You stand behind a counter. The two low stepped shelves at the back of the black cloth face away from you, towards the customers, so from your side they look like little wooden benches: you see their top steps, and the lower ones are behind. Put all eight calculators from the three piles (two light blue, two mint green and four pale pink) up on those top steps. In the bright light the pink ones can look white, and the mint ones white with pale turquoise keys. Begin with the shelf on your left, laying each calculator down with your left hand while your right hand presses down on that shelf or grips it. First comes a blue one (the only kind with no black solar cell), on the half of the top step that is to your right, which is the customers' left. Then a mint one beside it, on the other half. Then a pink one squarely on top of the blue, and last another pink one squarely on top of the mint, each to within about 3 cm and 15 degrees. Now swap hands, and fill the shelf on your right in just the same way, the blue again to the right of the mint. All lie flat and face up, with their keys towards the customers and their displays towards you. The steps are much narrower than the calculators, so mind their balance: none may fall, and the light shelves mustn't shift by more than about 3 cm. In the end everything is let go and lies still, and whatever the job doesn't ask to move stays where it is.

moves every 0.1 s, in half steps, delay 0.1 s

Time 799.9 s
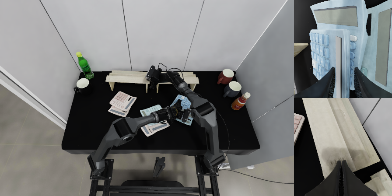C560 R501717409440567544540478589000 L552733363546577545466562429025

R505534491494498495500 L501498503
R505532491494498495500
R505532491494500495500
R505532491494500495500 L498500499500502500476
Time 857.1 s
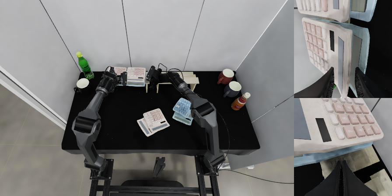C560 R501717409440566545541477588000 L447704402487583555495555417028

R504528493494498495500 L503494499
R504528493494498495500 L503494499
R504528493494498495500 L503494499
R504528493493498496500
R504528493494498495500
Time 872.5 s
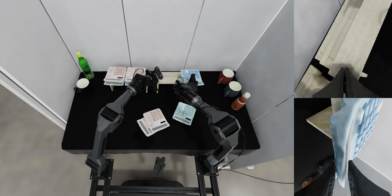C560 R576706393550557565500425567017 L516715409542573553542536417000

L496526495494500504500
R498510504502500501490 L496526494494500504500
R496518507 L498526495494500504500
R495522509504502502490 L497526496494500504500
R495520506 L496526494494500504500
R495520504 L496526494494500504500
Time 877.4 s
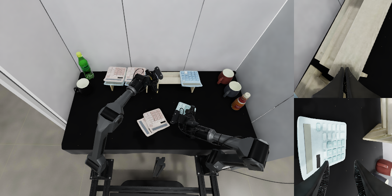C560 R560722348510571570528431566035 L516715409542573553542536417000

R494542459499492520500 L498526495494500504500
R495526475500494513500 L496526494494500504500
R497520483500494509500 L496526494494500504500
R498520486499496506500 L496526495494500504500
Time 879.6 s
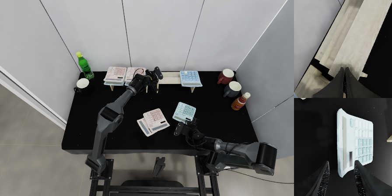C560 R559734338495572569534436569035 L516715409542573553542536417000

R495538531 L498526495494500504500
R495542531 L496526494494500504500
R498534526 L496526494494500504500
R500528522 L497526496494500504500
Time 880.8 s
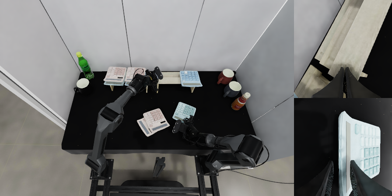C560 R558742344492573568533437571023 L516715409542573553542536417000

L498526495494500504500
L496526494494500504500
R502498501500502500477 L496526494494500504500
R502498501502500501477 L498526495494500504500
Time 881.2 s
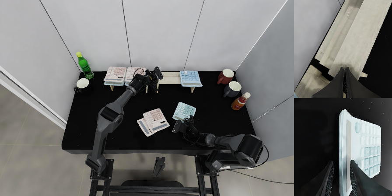C560 R558742344493573568532437571019 L516715409542573553542536417000

R500500500502500501486 L498526495494500504500
R500500500500500500486 L496526495494500504500
R500500500500500500486 L496526495494500504500
R500486500 L498526495494500504500
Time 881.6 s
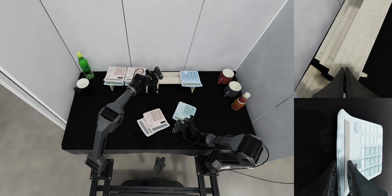C560 R558742344493573568533437570015 L516715409542573553542536417000

R500472500 L498526495494500504500
R499448502 L498526495494500504500
R495428504 L496526495494500504500
R495440506 L496526495494500504500
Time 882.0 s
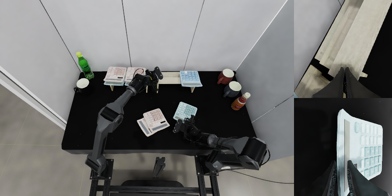C560 R559739344494574567533438571015 L516715409542573553542536417000

R495464504 L496526494494500504500
R495482504 L498526495494500504500
R492484507 L498526495494500504500
R492484507504498505490 L496526495494500504500
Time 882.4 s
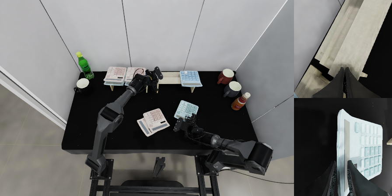C560 R560735344496574567532438571015 L516715409542573553542536417000

R490484506504498505490 L496526495494500504500
R491486504504498505490 L496526494494500504500
R494492504 L496526494494500504500
R496496503 L498526495494500504500
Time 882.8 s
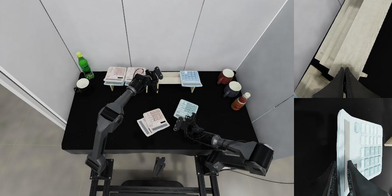C560 R559734344494573568533437571015 L516715409542573553542536417000

R497498501 L498526495494500504500
R497498501 L496526495494500504500
L496526494494500504500
L498526495494500504500
L497526496494500504500
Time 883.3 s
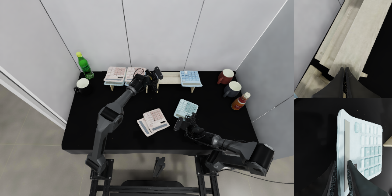C560 R559733345494573568533437570015 L516715409542573553542536417000

L496526494494500504500
R488472505502494496490 L496526494494500504500
R477444510505488494490 L498526495494500504500
R469418516506482488490 L498526495494500504500
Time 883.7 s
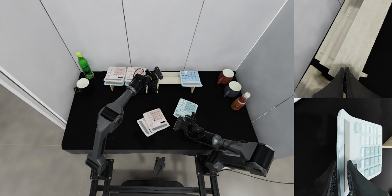C560 R557729346492571569531435570015 L516715409542573553542536417000

R469408516506480485490 L496526495494500504500
R473406518504478484490 L496526495494500504500
R473408518502476483490 L498526495494500504500
R477414527498476481490 L498526495494500504500
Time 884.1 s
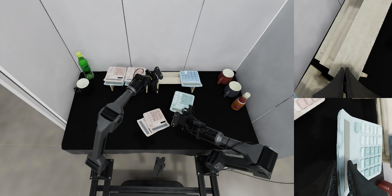C560 R551713350488569571517430570015 L516715409542573553542536417000

R481420537497476480490 L496526495494500504500
R489440553494480481490 L496526494494500504500
R490460564490482479490 L498526495494500504500
R493482553490488484490 L498526495494500504500
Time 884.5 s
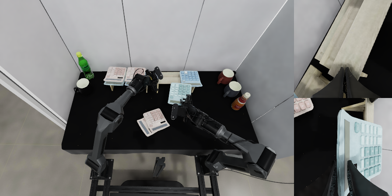C560 R549699358487570570502430571015 L516715409542573553542536417000

R492492559491488486490 L496526494494500504500
R494498569490488488490 L496526495494500504500
R493498571489488490490 L498526495494500504500
R486506576491486495490 L496526494494500504500
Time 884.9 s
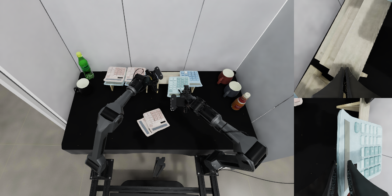C560 R548697368488573567494432573015 L516715409542573553542536417000

R482514579490484502490 L496526495494500504500
R479520581489482503490 L498526495494500504500
R481514555493486505490 L498526495494500504500
R474518545496490512490 L496526495494500504500
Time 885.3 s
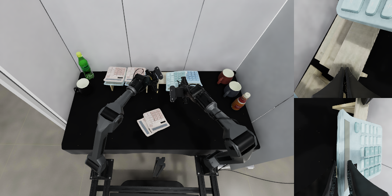C560 R547699381484578560486438577015 L516715409542573553542536417000

R475520541495494518490 L496526495494500504500
R473522544494496520490 L498526495494500504500
R475520539495496518490 L496526494494500504500
R476516533496496516490 L496526494494500504500
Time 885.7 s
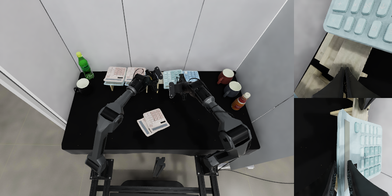C560 R544702386477579557488440579015 L516715409542573553542536417000

R482510527499498515490 L497526496494500504500
R484508523499500515490 L498526495494500504500
R485508521499502515490 L496526494494500504500
R485510521497502514490 L496526494494500504500
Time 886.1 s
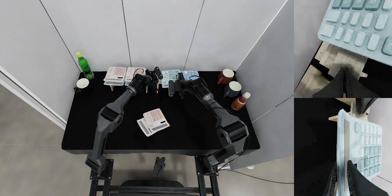C560 R542704389472579555491441580015 L516715409542573553542536417000

R485512520496504516490 L498526495494500504500
R487510520497504514490 L496526495494500504500
R489506517501502512490 L496526494494500504500
R491502513503502508490 L496526494494500504500
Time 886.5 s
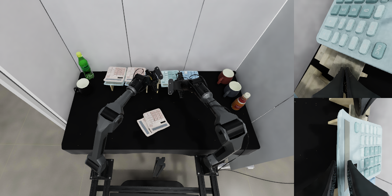C560 R541706390469579553496443582015 L516715409542573553542536417000

R493498510502500505490 L498526495494500504500
R495500509 L498526495494500504500
R496500507 L496526494494500504500
R495502506 L496526494494500504500
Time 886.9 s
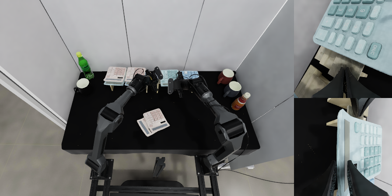C560 R541706391468578554496442581015 L516715409542573553542536417000

R495502504 L497526496494500504500
R497500505 L498526495494500504500
R498498504 L496526494494500504500
L496526495494500504500
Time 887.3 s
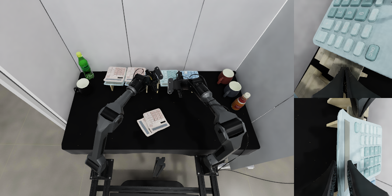C560 R540706392467578554497442582015 L516715409542573553542536417000

L498526495494500504500
L498526495494500504500
L496526495494500504500
R502508505501500503490 L496526494494500504500
R502514510 L498526495494500504500
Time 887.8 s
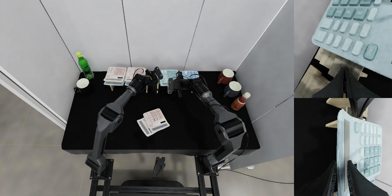C560 R540706392467577554497442581015 L516715409542573553542536417000

R503520511500500504490 L498526495494500504500
R503520504 L496526494494500504500
R503522499 L496526495494500504500
R502524496 L497526496494500504500
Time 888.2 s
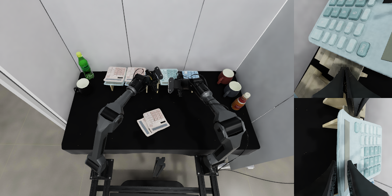C560 R540708394465576555498441581015 L516715409542573553542536417000

R502524496 L498526495494500504500
R502526496 L496526494494500504500
R502524496 L496526494494500504500
R502520496 L498526495494500504500
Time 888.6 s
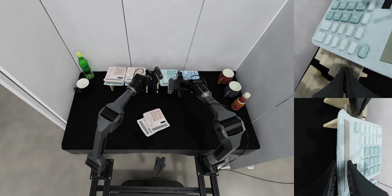C560 R540710394465576555499441581015 L516715409542573553542536417000

R503514495 L498526495494500504500
R501510494 L496526495494500504500
R501510494 L496526495494500504500
R501510494497500501520 L498524495494500504500
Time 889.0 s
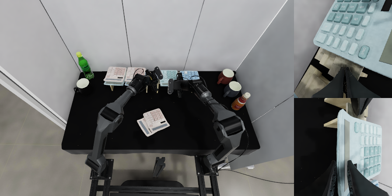C560 R540711394465576555499441581015 L516715409542573553542536417000

R501510494497498501520 L498526495494500504500
R500508496498498499515 L496526494494500504500
R501508494 L496526495494500504500
R503508495 L498526495494500504500
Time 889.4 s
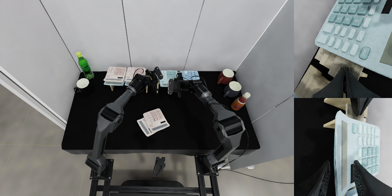C560 R540711394464575555498440580033 L516715409542573553542536417000

R501506494 L498526495494500504500
R503506495 L496526495494500504500
R502504496 L496526495494500504500
L498526495494500504500
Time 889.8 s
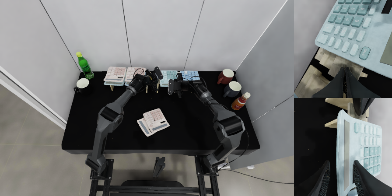C560 R540712394464576555498441581033 L516715409542573553542536417000

L498524495494500504500
L498526495494500504500
L498526495494500504500
L496526494494500504500
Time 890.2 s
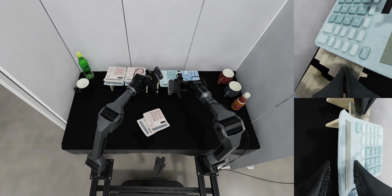C560 R540712394464576554498441581033 L516715409542573553542536417000

L496526495494500504500
L498526495494500504500
R507484490 L496526494494500504500
R513470480 L496526494494500504500
R516458456501500498500 L498526495494500504500
R515454436502500496500 L496526495494500504500
R511464443 L496526494494500504500
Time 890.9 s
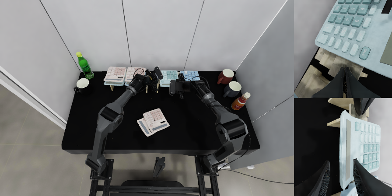C560 R543706388465576555498441581033 L516715409542573553542536417000

R497488436501498494500 L498526495494500504500
R483508428500498491500 L498526495494500504500
R475518417501496489500 L496526495494500504500
R481510445504498493500 L496526495494500504500
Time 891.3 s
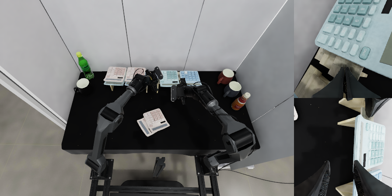C560 R542706376469579553493442581033 L516715409542573553542536417000

R479512449505498496500 L496526494494500504500
R475516444506498496500 L498526495494500504500
R470524431506496496500 L496526494494500504500
R478516451505496498500 L496526494494500504500
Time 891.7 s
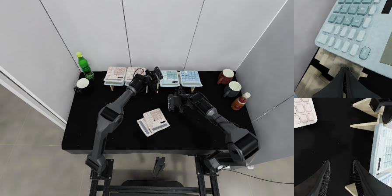C560 R539710365471580553489442581033 L516715409542573553542536417000

R478518451504496500500 L496526495494500504500
R475522444504494500500 L498526495494500504500
R469530433505492498500 L498526495494500504500
R475520451504494500500 L496526495494500504500
